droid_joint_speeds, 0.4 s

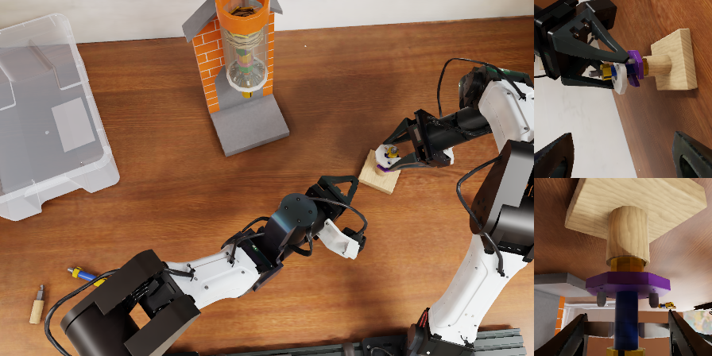R joints -18 122 94 -78 -42 63, 367 -248 97, 0 70 -71, -100 -3 -3, 48. L joints -54 101 43 39 -1 91, 287 -137 132, 56 -76 -33, -20 27 -94, 60. Camera 23 29 893, 37 -3 -93, -8 -100 0

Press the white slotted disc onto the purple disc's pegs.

[-0.01, 0.01, 0.00, 0.00, 0.00, -0.01, 0.63, 0.00, 0.00, 0.00, 0.00, 0.00, 0.00, 0.40]
